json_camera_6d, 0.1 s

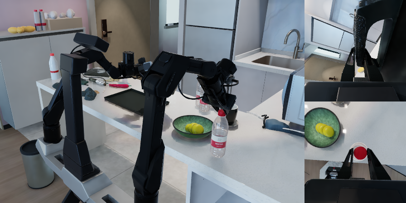R 271 37 1025, 40 56 72, 74 26 -61, 30. L 15 -191 1464, 82 -20 54, 21 98 4, 17. Camera 644, 0 -92 -38
{"right": {"position": [0.271, 0.037, 1.025], "rotation": [0.533, -0.786, 0.312, 0.744, 0.261, -0.614], "gripper": 0.030}, "left": {"position": [0.015, -0.191, 1.464], "rotation": [0.533, -0.078, -0.842, 0.207, 0.978, 0.041], "gripper": 0.017}}

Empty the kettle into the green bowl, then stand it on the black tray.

{"right": {"position": [0.271, 0.037, 1.025], "rotation": [0.533, -0.786, 0.313, 0.745, 0.261, -0.614], "gripper": 0.000}, "left": {"position": [-0.012, -0.190, 1.492], "rotation": [0.534, -0.179, -0.826, 0.269, 0.962, -0.034], "gripper": 0.000}}
